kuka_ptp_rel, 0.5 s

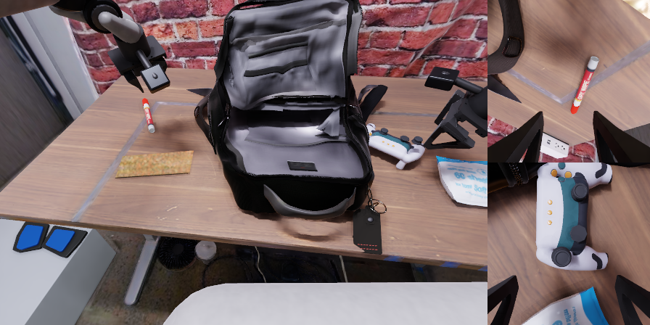R joints -68 85 -64 -107 40 34 -44, 476 -357 112, 34 22 -91, 77 -62 14, 83. L joints -87 43 -74 -58 -24 -43 -55, 606 286 162, 32 5 -95, -55 82 -15, 44. Torso joints 585. Base. Camera 64 61 440, 70 0 -71, 0 -100 0

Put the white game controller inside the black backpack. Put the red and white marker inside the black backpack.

R: PTP_REL {A1 0.29, A2 -3.10, A3 1.35, A4 1.95, A5 0.91, A6 2.40, A7 -1.36}
R: GRIP(84.4)
L: PTP_REL {A1 0.40, A2 1.64, A3 -3.81, A4 -4.96, A5 -8.30, A6 4.56, A7 6.69}
L: GRIP(45.0)
SET_base({forward 0.0, left 0.0, turn_left 0.04})
